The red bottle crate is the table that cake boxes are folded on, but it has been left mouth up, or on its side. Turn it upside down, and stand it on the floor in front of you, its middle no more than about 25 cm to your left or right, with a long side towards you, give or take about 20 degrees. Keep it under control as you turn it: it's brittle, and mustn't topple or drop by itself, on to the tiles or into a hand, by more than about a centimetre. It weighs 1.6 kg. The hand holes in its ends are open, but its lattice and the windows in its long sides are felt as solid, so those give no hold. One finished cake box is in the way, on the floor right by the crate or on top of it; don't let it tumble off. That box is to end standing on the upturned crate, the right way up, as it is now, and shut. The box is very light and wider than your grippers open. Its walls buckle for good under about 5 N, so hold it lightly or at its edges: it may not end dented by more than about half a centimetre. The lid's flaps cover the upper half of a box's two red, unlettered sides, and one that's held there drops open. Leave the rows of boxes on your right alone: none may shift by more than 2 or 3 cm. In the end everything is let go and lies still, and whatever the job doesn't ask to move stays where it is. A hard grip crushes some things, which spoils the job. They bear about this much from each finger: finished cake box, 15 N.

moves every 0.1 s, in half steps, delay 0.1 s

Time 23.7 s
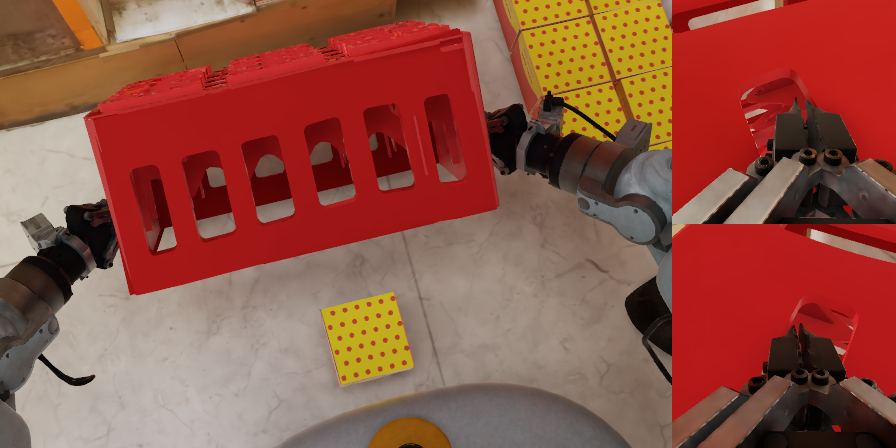C576 R537756353426545550514583447002e618688235 L442757329545544578488417554003e434682194

R470494498536494514513 L509490506540500506512
R469494500535496516512e503496535 L509494508540500506512
R469492502537496518512e498496549 L507492514542500505512
R471498500536494514512 L510500512538498504512e508510559
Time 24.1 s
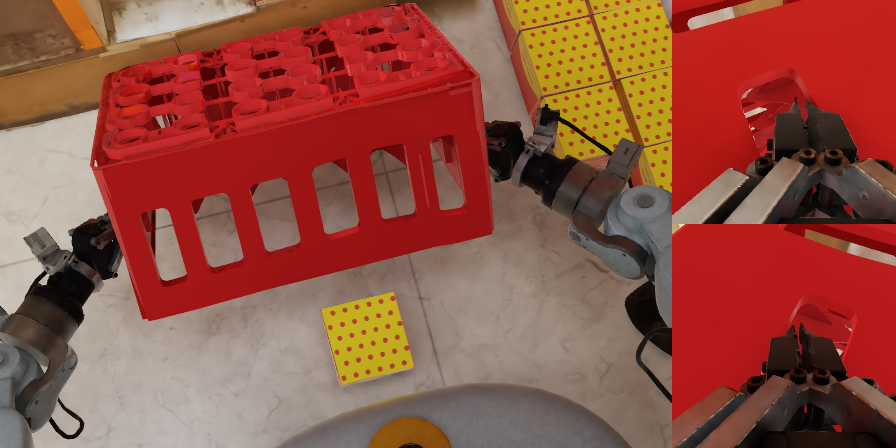C576 R536757354422525558509595471003e617688238 L441757329542525588495404529004e434682195

R472508498532494513512 L508508510534496505512e512510570
R473524492520496510511 L507520504524496503510
R476536489509496508511 L508530502514494501510
R479542483495496503507 L509538496499498496506
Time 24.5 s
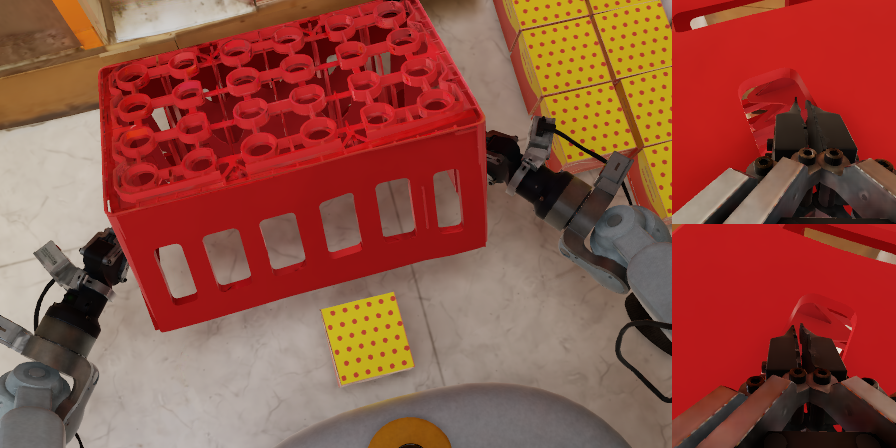C576 R535762354421509560505599490003e612689247 L441763328538510592499401511004e437685206

R481544482484498501507 L507540495489502494506
R484542488476498499500 L506542501479504493500
R488548491470498496500 L506550499471506492500
R488544499473498494500e500496518 L501542506475504493500
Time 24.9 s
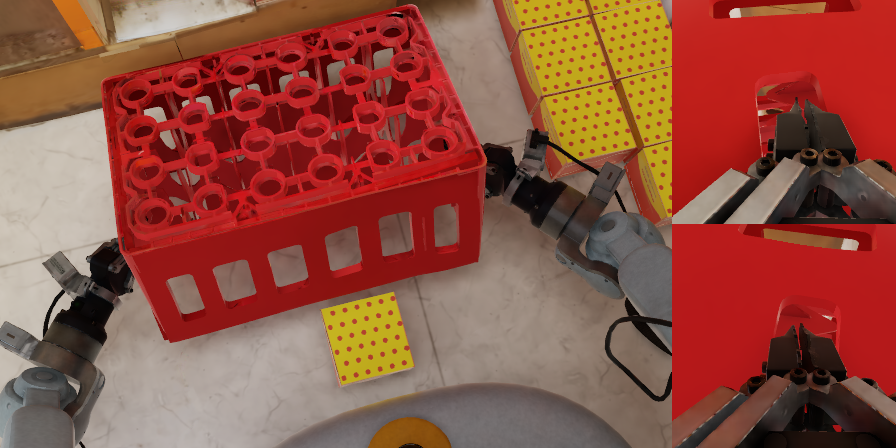C576 R536773352421519558507597477002e608690251 L441773326538519590495403523003e440686211

R485524511480498500500e496494530 L491524521483498494500
R483504513491496502500 L493502525493496496500
R487504514495500503496 L496500520497496497495e492494510
R486508507493500503495 L493506515497494497494e492494510
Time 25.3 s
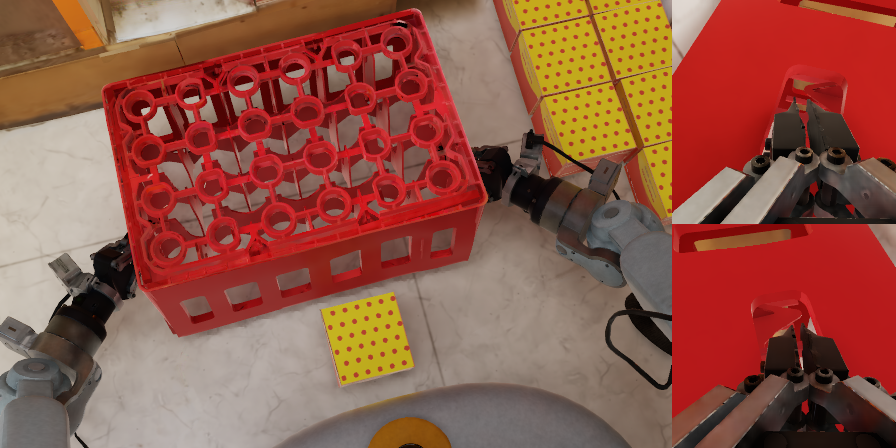C576 R536781352421530554511593464003e608689254 L441781326539531587491407536004e440686213

R488510508493500503500 L492510510496496501500
R488498508 L491498512
R488494510499500504500e500494520 L493494515502496500500
R486494509e499492522 L493494515500496500500
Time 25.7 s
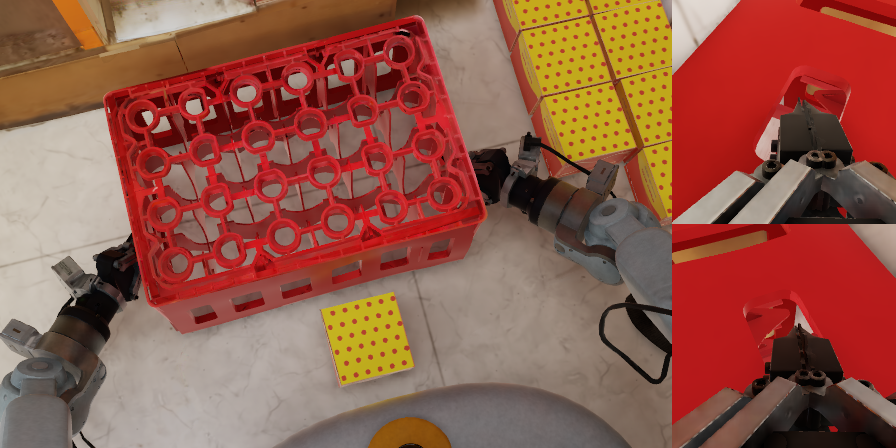C576 R536785352422533553512591460000e605689257 L440785326536535586491409540000e440685214

R488496508500498502500 L493496515500496500500
R490496508497500503500 L495496513500496500500
R489498504 L494498511
R491502502498500502500 L494500507500496500500e490494506
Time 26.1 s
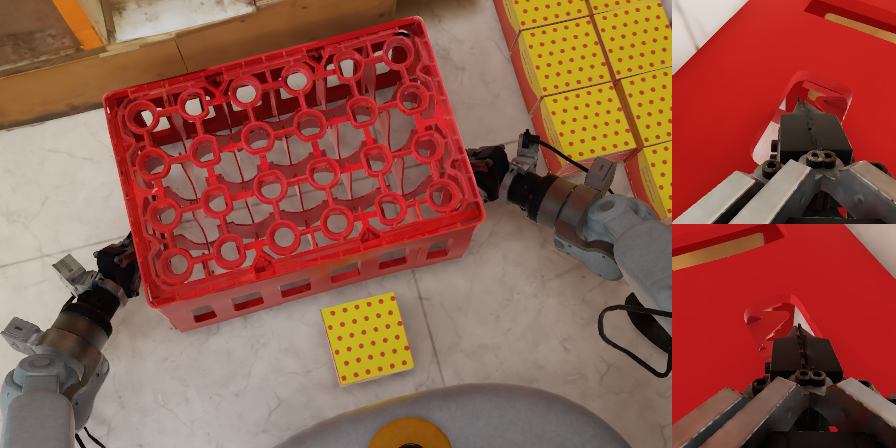C576 R536786353422534552511590459000e605688260 L440786327534536587489410542000e440685215

R492506500 L493504503e489494506
R494504501 L496504499
R495502497 L491498502
R497500497 L492498500
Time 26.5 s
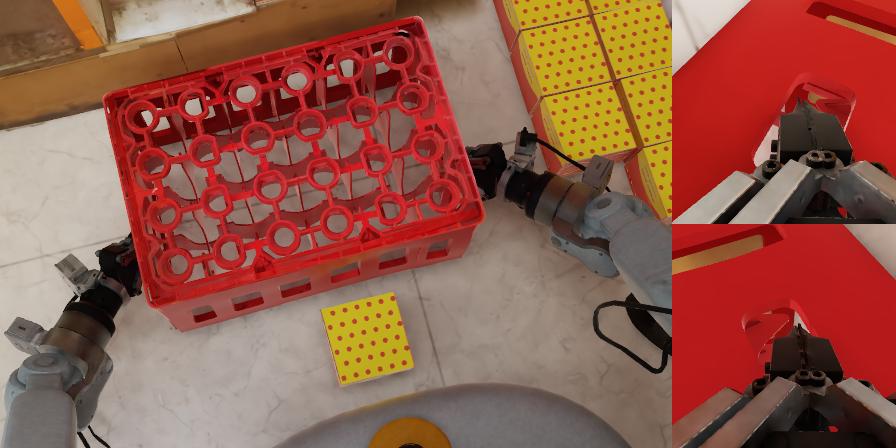C576 R536787354422534552511590458000e603688262 L440787328533536587489410542000e439685216

R495500497 L492500500
R495500497 L492498500
R495500497 L492500500
R497500497 L494500501
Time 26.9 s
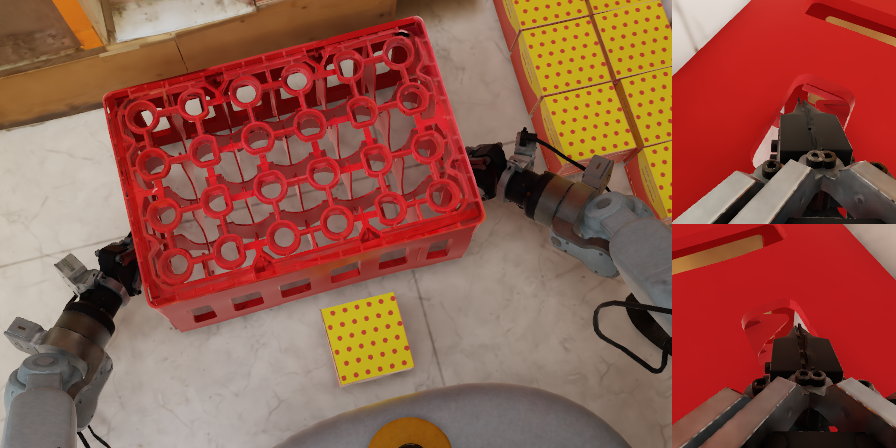C576 R535787353422534552511590458000e603688262 L440787328533536587489410541000e439685216

L496500499
hold
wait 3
R504498499 L497500495
R509498498 L495498493
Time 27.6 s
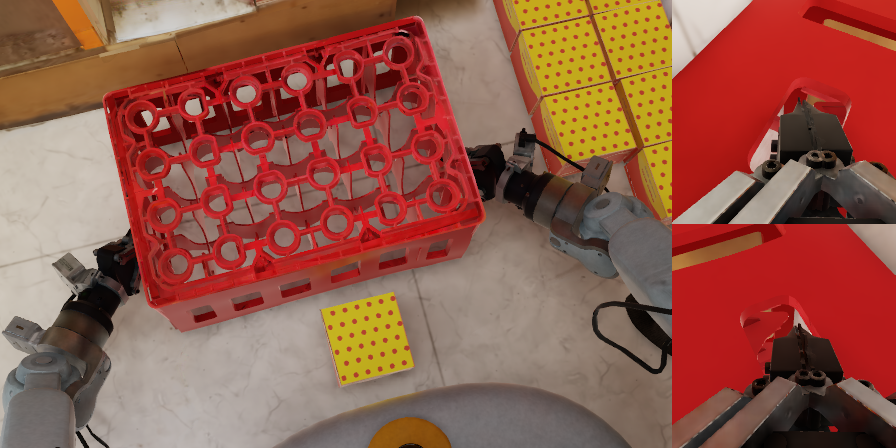C576 R535787353421534552511590458000e603688261 L439786328533536587489410541000e439685215

R520494494 L489494483
R531490490 L489490477
R540488484 L486484470
R541484480 L488478469
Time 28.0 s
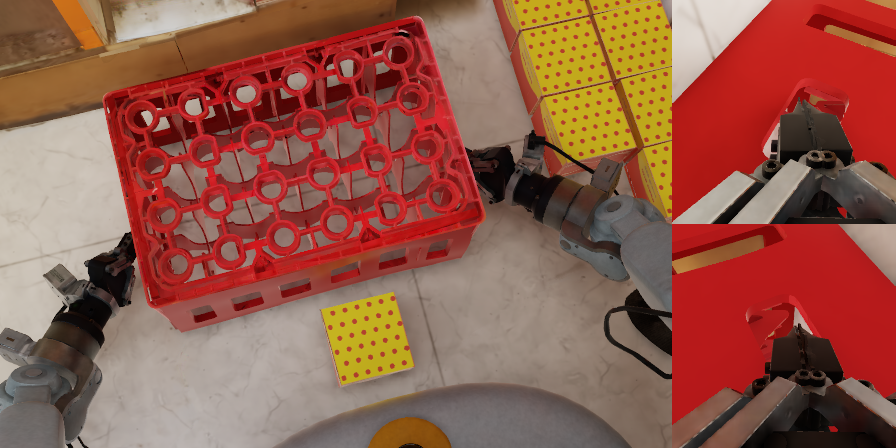C576 R539785352421534552511590458000e608687259 L436786323533537587489410542000e436683210

R538486473496500499514e563484473 L490478459498500500514e461476445
R537486471495500497506e565480473 L492480449497500497506e458472440
R527492461493498494505 L510486437493502496505
R521494461491498496500 L514492434489500496500
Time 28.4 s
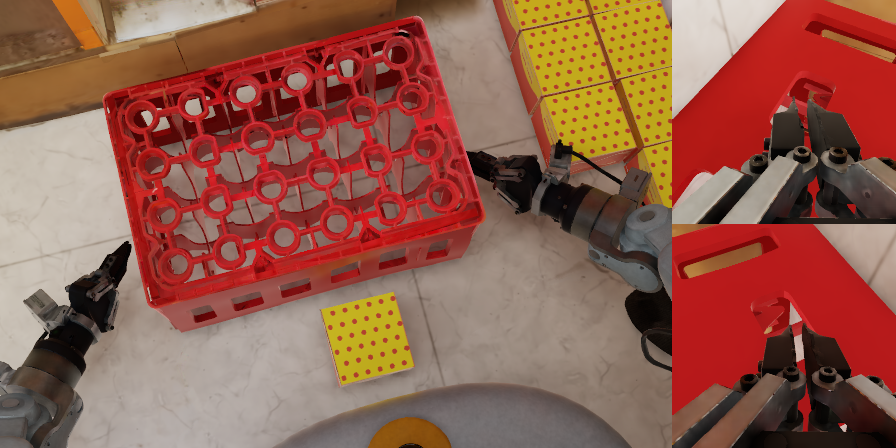C576 R547783347422537551512588455005e619685253 L432783313532539586489411545005e429679199

R515494468491500496500 L514490446491502496500
R518492471489500494506 L515488448491500496506
R518494463485500493506e553472483 L517492440487498495506
R521494461485500493500e554468487 L521494431485500493500
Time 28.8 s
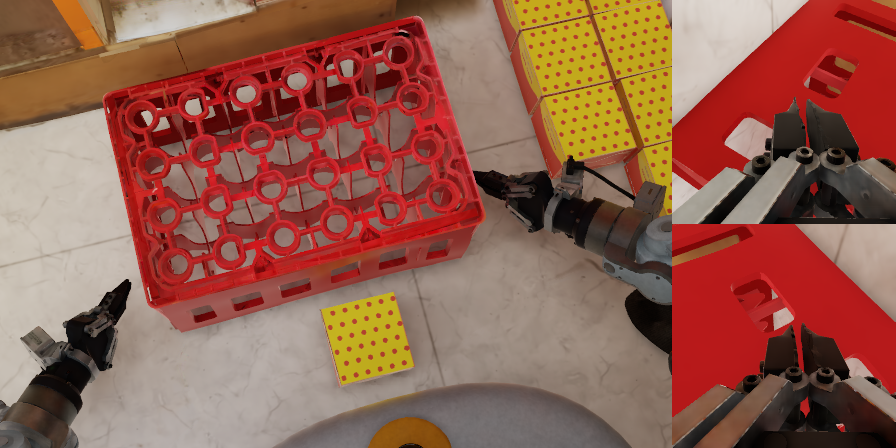C576 R551783340424544548515583447006e627682247 L433783299532547582487416553006e424673187

R509498469491498496500 L516490465493500494500
R510498465489500496507 L520492465489500496507e476468478
R520500455482500490507 L527492451481500494507e471456471
R525496452482500490505 L532496437479502493505
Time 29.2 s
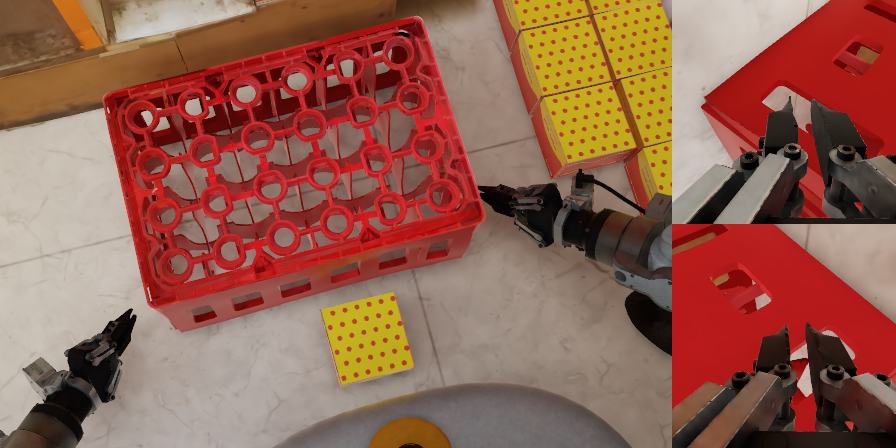C576 R554783332426552543519577439012e635677244 L435783288533555577484423561012e420666180

R522492447478500489509 L547494445477498493509
R522496437472500488507e548458488 L552492450473498492508
R516492454481500492506e534468495 L548486469481500492506
R511494449480500490509 L553488483479498491509e505492477
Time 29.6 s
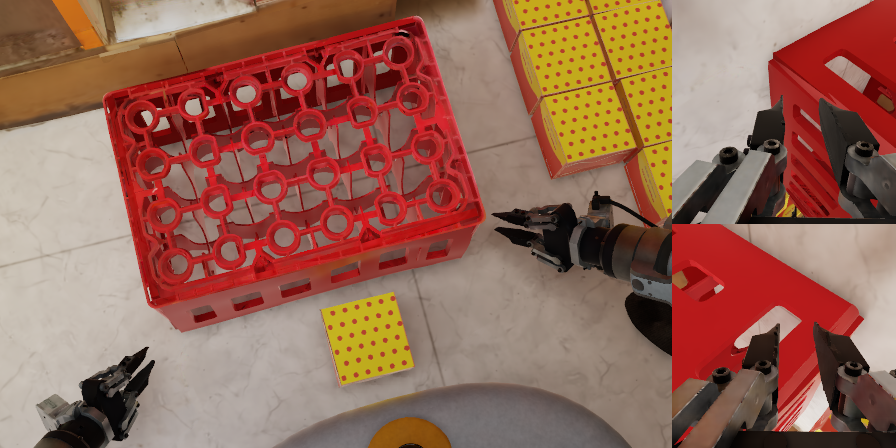C576 R560783321432565533525563426022e644670241 L443783275534568565480438575022e416658173

R510498435470502485508 L566494479471498492508e514502474
R505492456481500492506 L555488493483498492506
R493490464483500494509e503500478 L556486504485498493509
R497500448476500489508e496508472 L566494500475498493508
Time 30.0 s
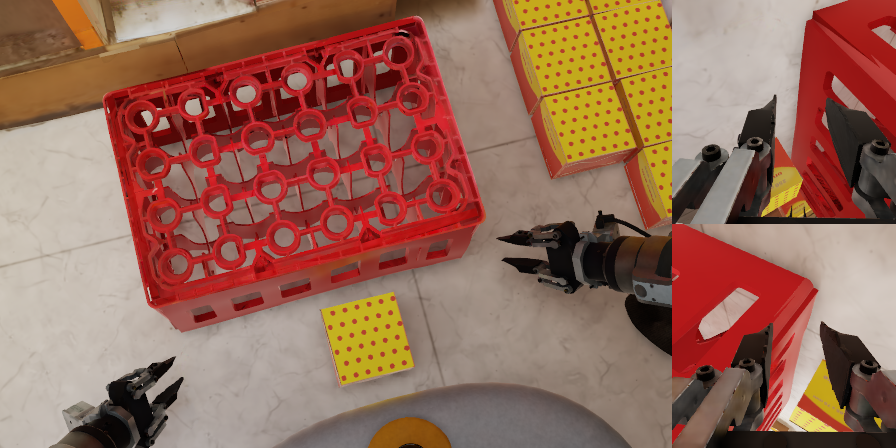C576 R561783311437575522528549417030e648666239 L452783271536576554476451584031e417658170

R488494459481502492506 L568488508481500492506e535534487
R479492463481502492510 L566488514483498492510e550548484
R473494455477500491508 L568494508479496493508
R466492458479500491506e472530476 L570488515481498492506
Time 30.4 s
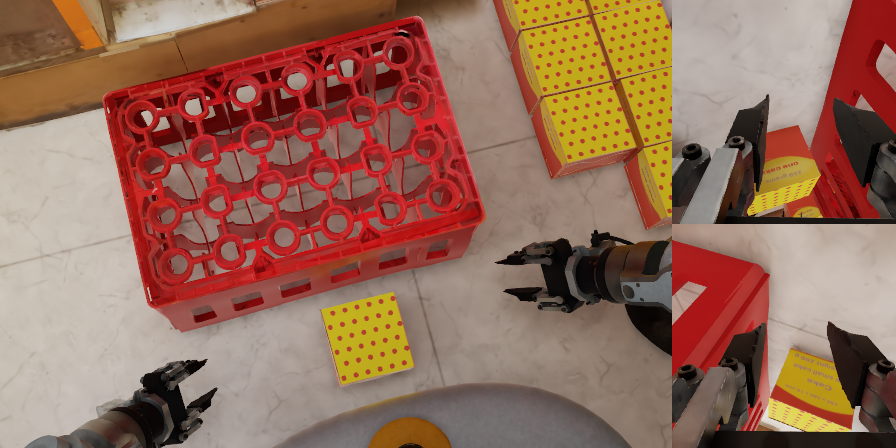C576 R560783301444582510530532410040e647668236 L464784269538583540473468591041e423664169

R459492463481500492509e460542469 L572488517481498492509e552552507
R449492460479504493507 L578492511479498493507e568560506
R450494465481502492505 L575490514483496492505
R465494480489500496500e466530487 L544492516491498496500
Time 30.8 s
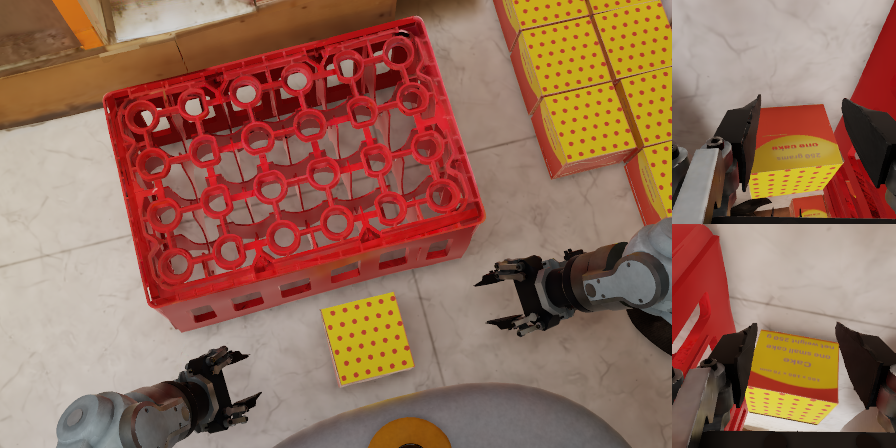C576 R552783292450586497531515406050e640674233 L478783270542587527471485594050e432674171

R468494485493500496506e461532479 L534494511493500496506e540530506
R471498482491502496506 L538496506493500496506e548532504
R469496481490500498500 L537496508493498496500
R478496489493500496500 L527496506492498498500
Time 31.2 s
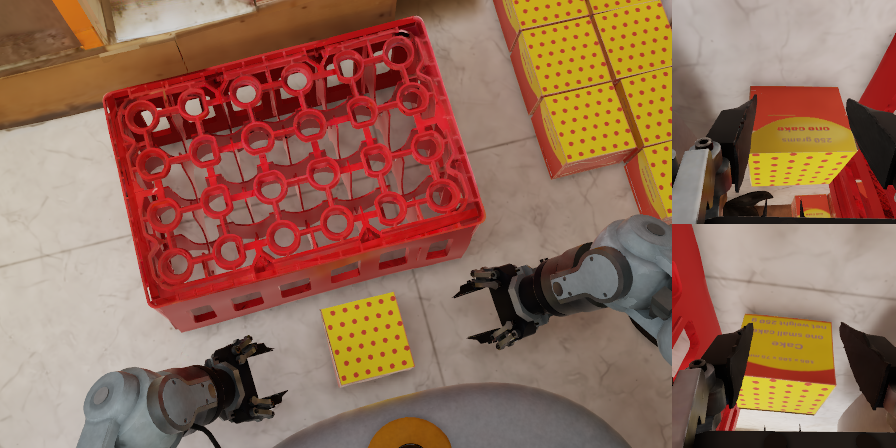C576 R546783288453588491532507405055e634679231 L486783270543588521470493595055e439679174

R481498492495500497500e470520487 L525494509e529518508
R483498492e469520481 L522496505498500498500e532518503
R485498493496502499500 L520496504497500497500
R491500492 L513496507
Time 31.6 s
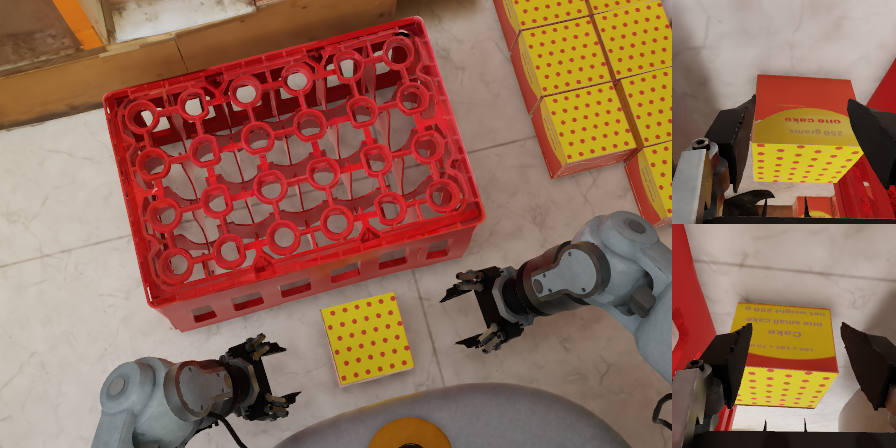C576 R542782286454588488532503405056e629682230 L490782270544588517469497595056e444682175

R489498496496500499500 L512496509498500500500
R489498496 L516498503
R490498498498502498500e483510494 L515496505498500498500e522512503
R495500497e486508491 L511498504e520510500
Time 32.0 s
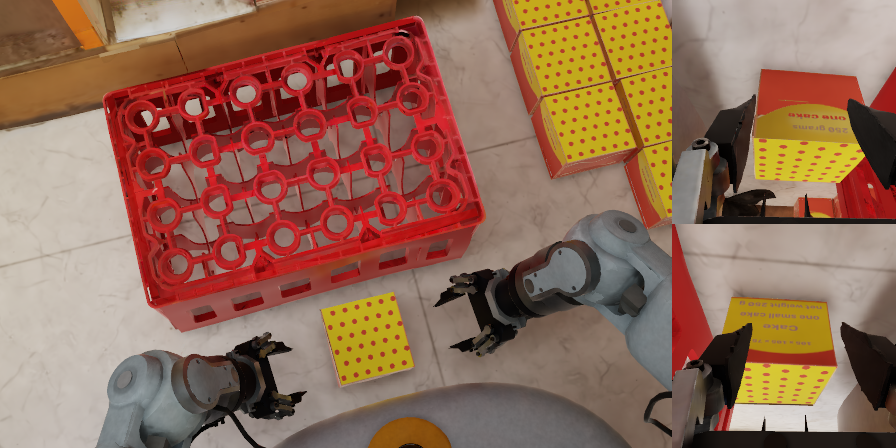C576 R540782285455588486532501405056e628683230 L492782270544588515469499595056e445683176

R497498497 L505498507
hold
L501496504
L503496505
